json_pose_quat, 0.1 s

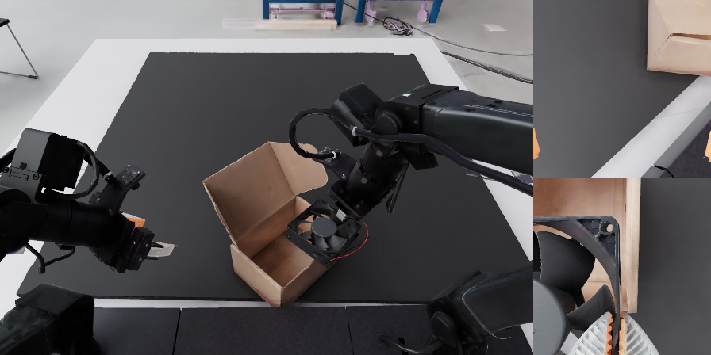R 196 -141 138, 18 19 -97, 69 -73 -1, 4. L 135 172 164, 41 -54 -73, -69 -71 15, 82. Camera -215 -9 624, 72 0 -69, -1 -100 -1
{"right": {"position": [0.196, -0.141, 0.138], "rotation": [0.053, -0.921, -0.367, -0.121], "gripper": 0.004}, "left": {"position": [0.135, 0.172, 0.164], "rotation": [0.198, 0.874, -0.323, 0.306], "gripper": 0.082}}

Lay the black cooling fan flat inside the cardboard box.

{"right": {"position": [0.203, -0.119, 0.145], "rotation": [0.054, -0.927, -0.346, -0.134], "gripper": 0.000}, "left": {"position": [0.128, 0.168, 0.170], "rotation": [0.210, 0.869, -0.336, 0.295], "gripper": 0.081}}
